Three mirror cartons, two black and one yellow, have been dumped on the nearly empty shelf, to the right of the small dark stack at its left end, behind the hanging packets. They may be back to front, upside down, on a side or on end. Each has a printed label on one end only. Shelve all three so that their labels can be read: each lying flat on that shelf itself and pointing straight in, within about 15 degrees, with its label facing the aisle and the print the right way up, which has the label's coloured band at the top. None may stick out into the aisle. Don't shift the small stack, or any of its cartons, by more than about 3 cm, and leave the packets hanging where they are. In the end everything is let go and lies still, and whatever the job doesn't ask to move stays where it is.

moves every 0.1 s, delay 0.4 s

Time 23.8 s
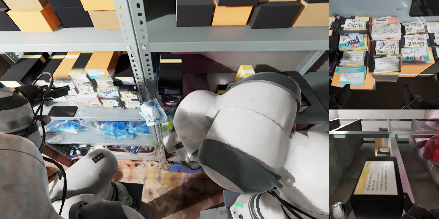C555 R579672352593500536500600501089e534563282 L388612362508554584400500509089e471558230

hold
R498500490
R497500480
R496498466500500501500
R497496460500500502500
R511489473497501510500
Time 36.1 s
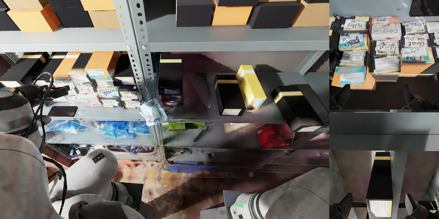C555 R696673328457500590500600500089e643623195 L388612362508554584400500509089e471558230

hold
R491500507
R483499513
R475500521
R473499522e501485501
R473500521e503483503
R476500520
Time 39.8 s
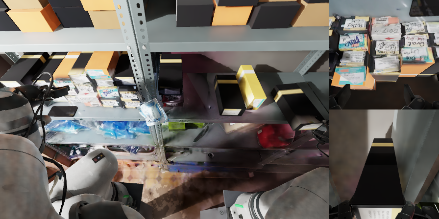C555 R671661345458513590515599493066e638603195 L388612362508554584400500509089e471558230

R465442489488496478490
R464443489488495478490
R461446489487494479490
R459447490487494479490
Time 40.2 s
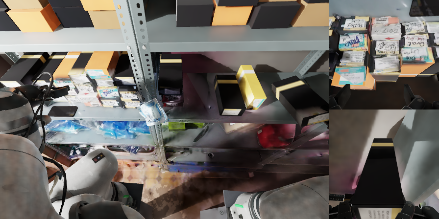C555 R659638342464540584546586479066e619579192 L388612362508554584400500509089e471558230

R457448491487493479490
R455451491487493479490
R453455493487493481490
R450457494488493481490
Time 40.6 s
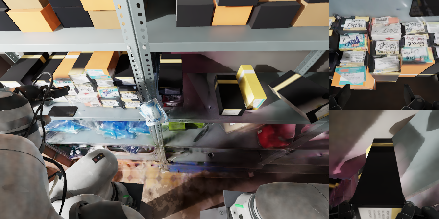C555 R644616338474564572574561472066e596569191 L388612362508554584400500509089e471558230

R446464494489492481490
R443466495490492482490
R440474497491492482490
R439479498492492482490
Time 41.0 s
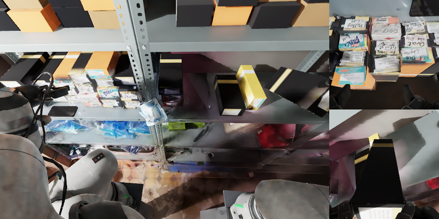C555 R625597335489581557591531473066e585569190 L388612362508554584400500509089e471558230

R437490500494492481490
R436497501496491481490e489497503
R438510503500491480490e489503498
R440519505502490480490
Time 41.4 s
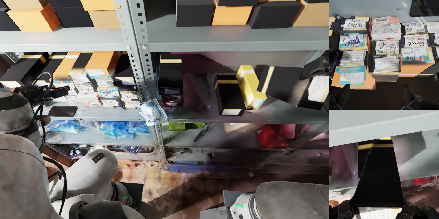C555 R601586334506588547599501484066e582568190 L388612362508554584400500509089e471558230

R445532508505488479490
R450540508507487478490
R460549509509487477490
R466554509509487476490
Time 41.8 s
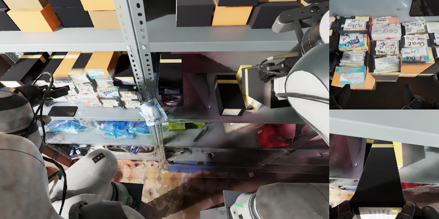C555 R575588335525584548596472499066e580569190 L388612362508554584400500509089e471558230

R474557511510487476490
R477559512510488476490
R482562512510490476490
R484562513510491476490
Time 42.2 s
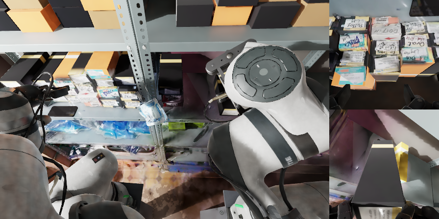C555 R556606339539567563580441513066e579572188 L388612362508554584400500509089e471558230

R488558515510492476490
R490558515509494477490
R493558516509496478490
R492558517510496477490
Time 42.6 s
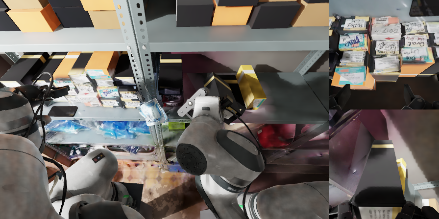C555 R547630343545542579552416516066e568577188 L388612362508554584400500509089e471558230

R496557519510497479490
R497557520509498481490
R499538516505500488490
R501522513503501494490e480525514
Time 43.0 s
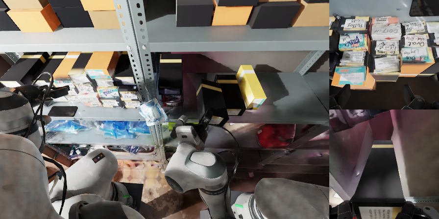C555 R543654349547517587520402508066e546591191 L388612362508554584400500509089e471558230

R503505506
R504503502
R504502501
R504502501
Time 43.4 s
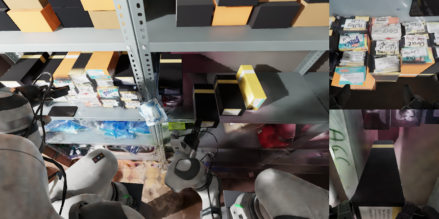C555 R541672356546501589501400501066e530612196 L388612362508554584400500509089e471558230

R504502501
R504502500
R504502500
R503502500
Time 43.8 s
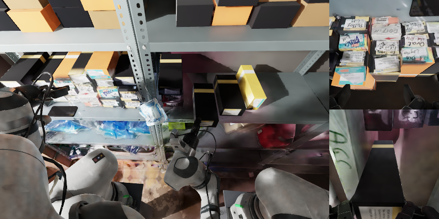C555 R542672356546500589501400500066e529613197 L388612362508554584400500509089e471558230

R502501500
hold
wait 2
R500501500500500500523
R500501500500500500523
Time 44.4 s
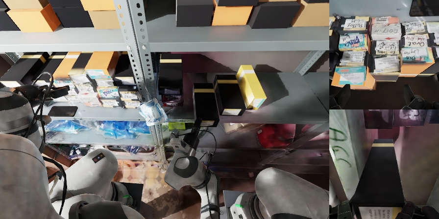C555 R542672356547500588500400500066e528613198 L388612362508554584400500509089e471558230

R500501500500500500523
R500499500501500500516
R500498500501500500507
R500498500
hold
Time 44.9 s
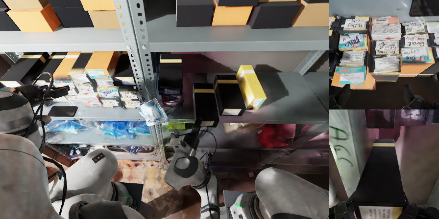C555 R543673356547501588500400501082e528613198 L388612362508554584400500509089e471558230

hold
R498499490
R497499479
R501496467498500501500
R507491463497500502500
R521482480493500503500
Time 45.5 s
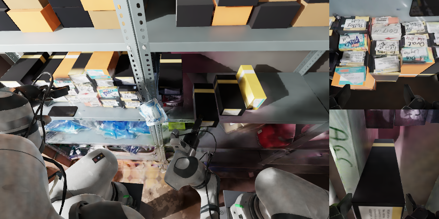C555 R542672356547500588500400500089e530611196 L388612362508554584400500509089e471558230

R530476498490501505500
R534478512489501505500
R529482514490500504500
R513490519496499502500
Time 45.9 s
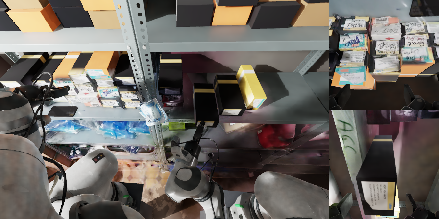C555 R544669344546504589502400503089e538602191 L388612362508554584400500509089e471558230

R505496525
R500501535
R500503542e452525536
R500503536e461518535
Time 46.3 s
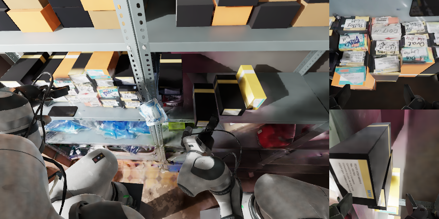C555 R556661349546517587509402515089e539595193 L388612362508554584400500509089e471558230

R499501529
R499500517
R499499513
R500501507
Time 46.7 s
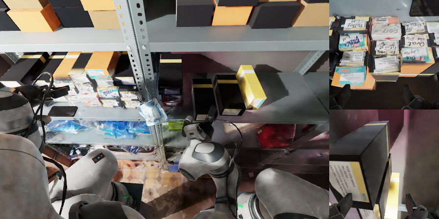C555 R556661364547517587508401515089e527603201 L388612362508554584400500509089e471558230

R500501503
hold
hold
hold
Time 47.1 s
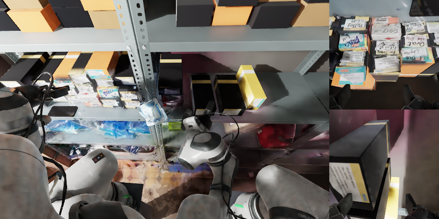C555 R556661369546516587508401514089e521607208 L388612362508554584400500509089e471558230

hold
hold
hold
R501495492499501502500
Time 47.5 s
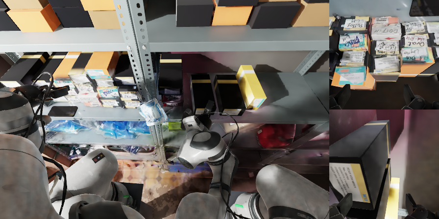C555 R556661369546516587508401514089e522605207 L388612362508554584400500509089e471558230

R501490483499502504500
R506474475498506511500
R510463473497508517500
R519459479494511522500
R523461484493512523500
R528467491492512523500
R532475494491510524500
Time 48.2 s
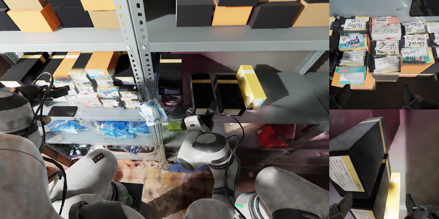C555 R558652362549525584524404515089e531590204 L388612362508554584400500509089e471558230

R540488499490509526500
R545495503489508527500e546461520
R549508506489507528500e543459530
R552516507490507529500
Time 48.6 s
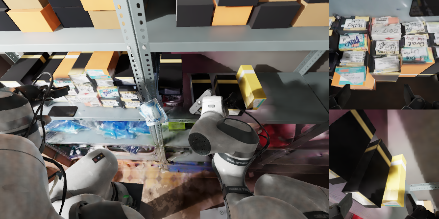C555 R569640357549551571558420516089e552566204 L388612362508554584400500509089e471558230

R552526506493508528500
R549530505496508527500
R544536503498509524500
R543538502499510523500
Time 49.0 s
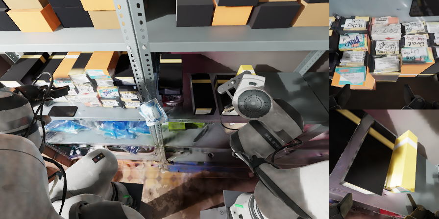C555 R589642359532576556587452516089e569551214 L388612362508554584400500509089e471558230

R531531502500508517500
R523524502501506513500
R512513501502504508500
R509509501501502505500
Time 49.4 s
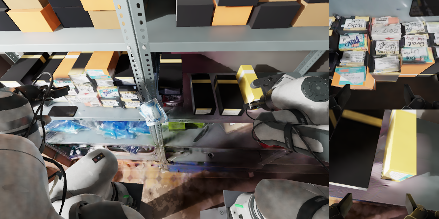C555 R609657359511586549599486502089e585541231 L388612362508554584400500509089e471558230

R504503501
R502501502
hold
hold
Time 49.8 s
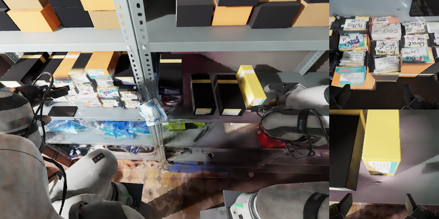C555 R616664359502587550600500495089e596539240 L388612362508554584400500509089e471558230

R501499511
R501499522
R502500533
R502501536
R503500535
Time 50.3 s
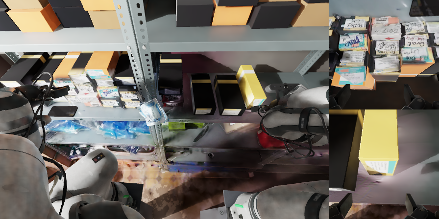C555 R616664360502587550600500495089e598539244 L388612362508554584400500509089e471558230

R503500533
R503500524
R502500517
R501500506
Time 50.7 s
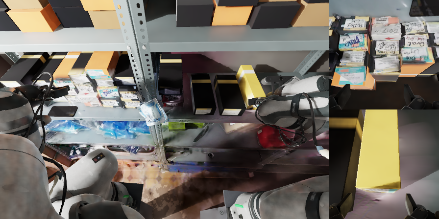C555 R616665374502587550600500496089e600538255 L388612362508554584400500509089e471558230

R501499502
hold
hold
R500500500500501500460
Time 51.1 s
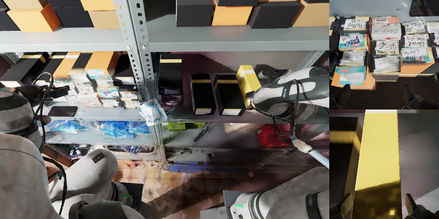C555 R617665381502587550600500495089e600539263 L388612362508554584400500509089e471558230

R500499500500501500460
R500500500500500500460
R501500500500500500460
R500500500500500500460
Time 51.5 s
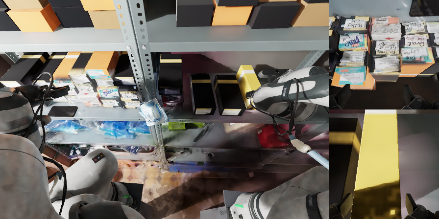C555 R617664381502587550600500495086e600539263 L388612362508554584400500509089e471558230

R501501499500500500460
R501501499500500500460
R502497499500500499460
R503494498500500498490
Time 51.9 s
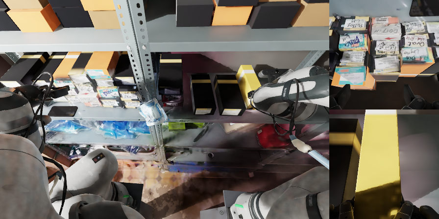C555 R617664381502587550600500495062e599539263 L388612362508554584400500509089e471558230

R508489497499500495490
R510485497500499493490
R517482494499498489490
R522481491499498486490
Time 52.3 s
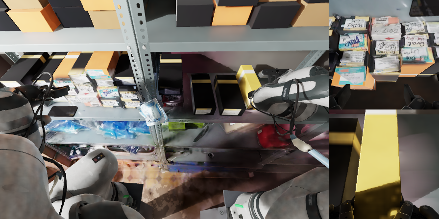C555 R618664381503587549600499495062e598538262 L388612362508554584400500509089e471558230

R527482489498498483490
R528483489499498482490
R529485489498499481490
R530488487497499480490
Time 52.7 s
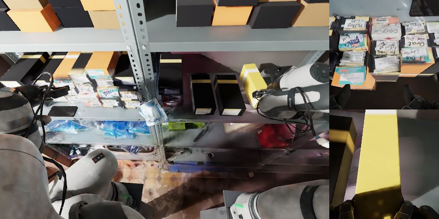C555 R625659378515587548599484498062e594538258 L388612362508554584400500509089e471558230

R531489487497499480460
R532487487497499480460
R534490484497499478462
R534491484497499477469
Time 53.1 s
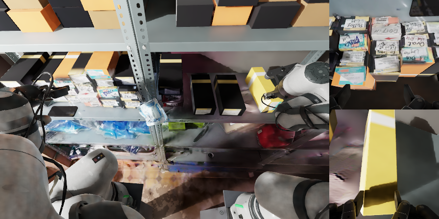C555 R637654373536582545591459503047e586537255 L388612362508554584400500509089e471558230

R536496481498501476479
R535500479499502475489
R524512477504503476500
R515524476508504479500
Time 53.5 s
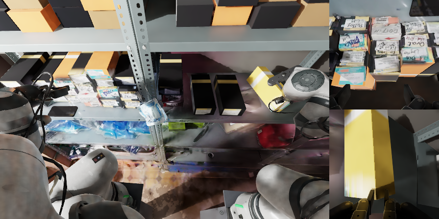C555 R651650366558570542574433508011e582537255 L388612362508554584400500509089e471558230

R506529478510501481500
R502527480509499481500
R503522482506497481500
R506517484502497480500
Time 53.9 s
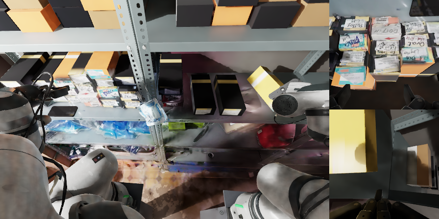C555 R662655355580546540549413503000e583538260 L388612362508554584400500509089e471558230

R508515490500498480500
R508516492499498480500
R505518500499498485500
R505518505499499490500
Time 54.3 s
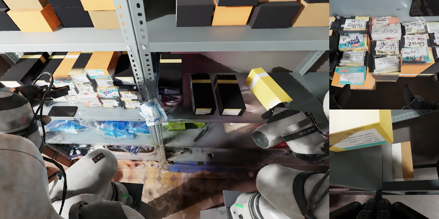C555 R664665347588520544523403497000e594541275 L388612362508554584400500509089e471558230

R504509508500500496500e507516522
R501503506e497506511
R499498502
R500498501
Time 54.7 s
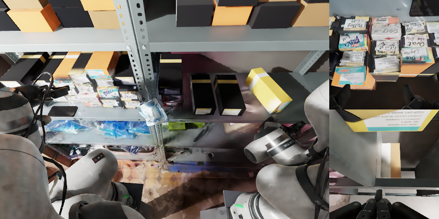C555 R667672344589501545502400500000e609551294 L388612362508554584400500509089e471558230

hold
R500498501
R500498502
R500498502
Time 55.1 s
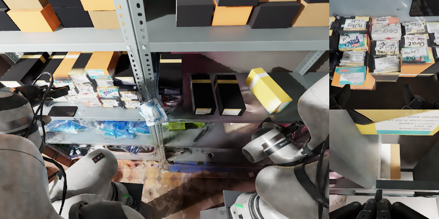C555 R667673345589500545500400500000e610554298 L388612362508554584400500509089e471558230

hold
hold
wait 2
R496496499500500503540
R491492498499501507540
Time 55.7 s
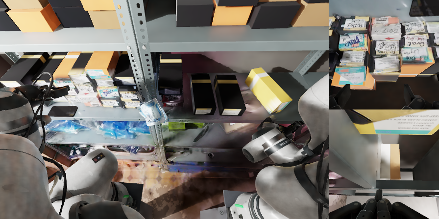C555 R667673346589500545500400500000e610553297 L388612362508554584400500509089e471558230

R485483495498501512540
R482479494498502514540
R480477493498502516540
R478478494498502518540
R477477494498502520540
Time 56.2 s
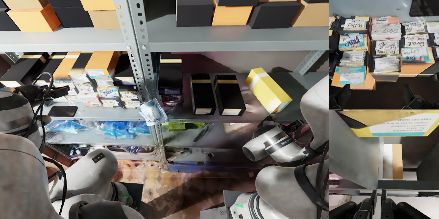C555 R664671346589509545510400500021e602548288 L388612362508554584400500509089e471558230

R477476492498502521540
R476477493498502524531
R476476494499502526522
R480479497501499526513
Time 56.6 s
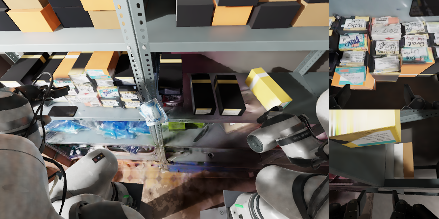C555 R655661343585533542535406502057e581539260 L388612362508554584400500509089e471558230

R484486498502497526500
R492497500503496525500
R497500504504495524500
R502506506503493521500
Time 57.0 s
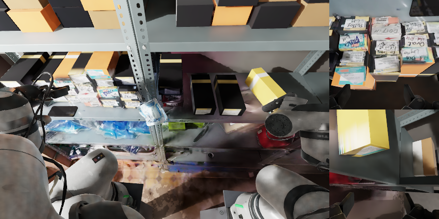C555 R644651342568560542566425501089e567542237 L388612362508554584400500509089e471558230

R503512507502493519500
R505513509500494517500
R508514509499494516500
R510518510495493518500
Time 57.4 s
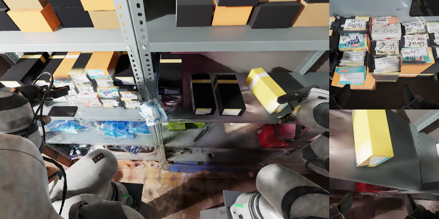C555 R642651344542576550587450503089e573543230 L388612362508554584400500509089e471558230

R512520512494492519500e574520488
R512520512492492519500e569522495
R512519512492493517500
R511514509494495512500
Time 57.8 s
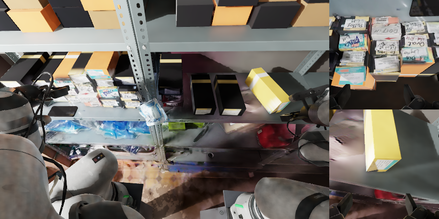C555 R645656348518583553595472510089e599545225 L388612362508554584400500509089e471558230

R507510507496496508500
R502506502498498504500
R501502500
hold
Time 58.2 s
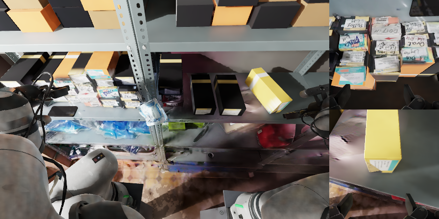C555 R650663352494589545598496521089e620551224 L388612362508554584400500509089e471558230

hold
hold
hold
hold
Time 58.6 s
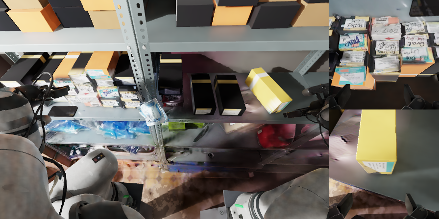C555 R650664353490590543597500522089e625553226 L388612362508554584400500509089e471558230

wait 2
R497501509
R494502519
R492502532
R492502536
R493501535
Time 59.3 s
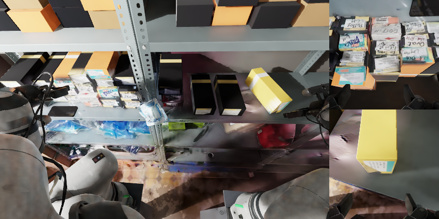C555 R650665353490590543597500523089e625552228 L388612362508554584400500509089e471558230

R494501532
R497501523
R499501516
R500501507
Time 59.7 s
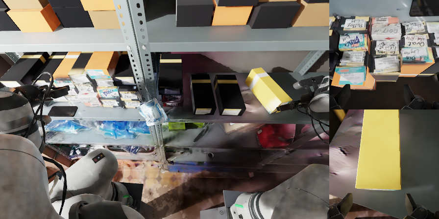C555 R646665367490590543597500523089e627550239 L388612362508554584400500509089e471558230

R501501503
hold
hold
hold
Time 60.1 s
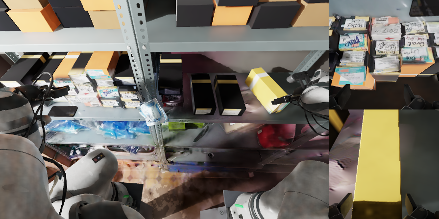C555 R645665374490590543597500523089e628549247 L388612362508554584400500509089e471558230

hold
R500501500500501500460
R500500500500501500460
R500500500500500500460
R499500500500500500460
R499500500500500500460
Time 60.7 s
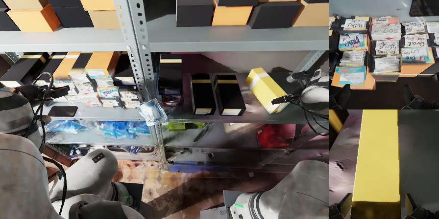C555 R645665374490590543598500522086e629549247 L388612362508554584400500509089e471558230

R500501500500500501460
R500501499500500501460
R499500499500501500460
R499499498
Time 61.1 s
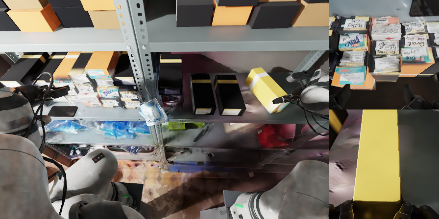C555 R645665374491590543598500522061e628549247 L388612362508554584400500509089e471558230

R498499496500502499490
R498499494500503499490
R498498492500504498490
R498498491500505498490
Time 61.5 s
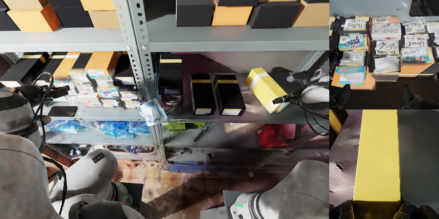C555 R645665374491590543598500521061e628549247 L388612362508554584400500509089e471558230

R497498490501506497490
R497497490501506496490
R496497489501506494490
R495497489500506494490
